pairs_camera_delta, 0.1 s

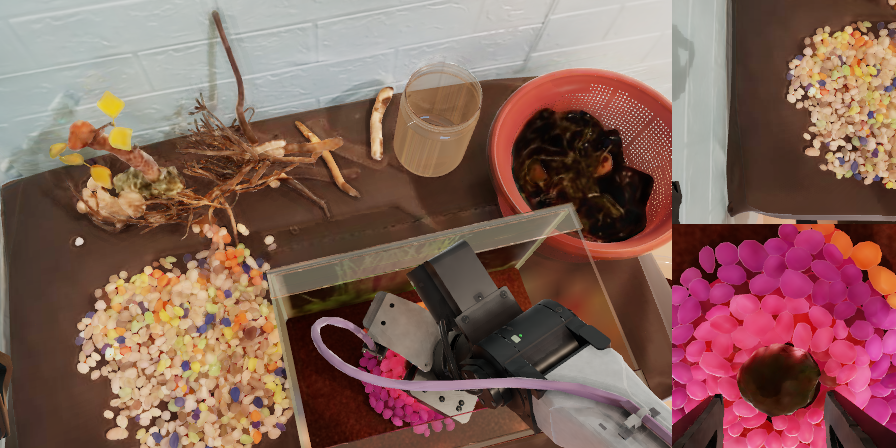R 101 158 672, -20 27 94, 45 -82 34, 42. L -298 118 447, -11 -6 99, 97 -21 9, 90. Camera 754, 0 -38 -92

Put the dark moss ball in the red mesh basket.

R: position x=-1 y=+2 z=+11 rotation rx=-0.2 ry=+0.2 rz=-0.1 grip=-1
